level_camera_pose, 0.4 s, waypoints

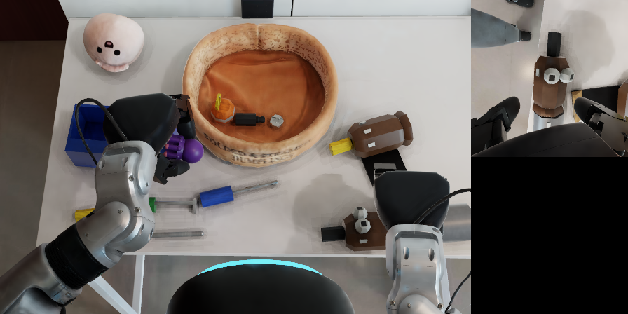R 178 785 250, -1 100 1, -15 -1 99, 66, tips -19 45 129, -20 121 126, -50 44 58. L -89 730 332, 37 93 -1, 19 -6 98, 28, tips 9 66 123, 11 102 130, 46 41 54. Camera 849, -3 92 40, 100 3 0
R544696313499600501485499599066t500500500i500500500m500500500 L478683333537593499519494598028t500500500i500500500m500500500

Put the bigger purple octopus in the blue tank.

R544696313499600501485499599071i500499500 L461679342534594500520493598022t500499500i500501500
